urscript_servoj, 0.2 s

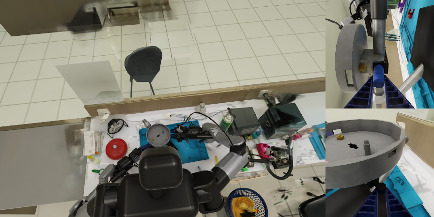R joints -60 -67 85 -83 -9 -43 -38, 411 -90 130, 22 94 -27, 97 -23 0, 14. L joints 3 43 -31 -107 -23 -27 129, 338 39 143, 52 -85 -1, -3 -1 -100, 19. Camera -83 -35 1323, 50 -3 -86, -11 -99 -2
servoj([-1.0389, -1.1735, 1.4808, -1.4484, -0.1493, -0.7458, -0.6703]) # right
rq_move(219) # right
servoj([0.0487, 0.7431, -0.5368, -1.8727, -0.4100, -0.4634, 2.2581]) # left
rq_move(208) # left

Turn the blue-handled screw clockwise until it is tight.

rq_move(255) # right
servoj([0.0488, 0.7414, -0.5360, -1.8705, -0.4100, -0.4665, 2.2590]) # left
rq_move(255) # left
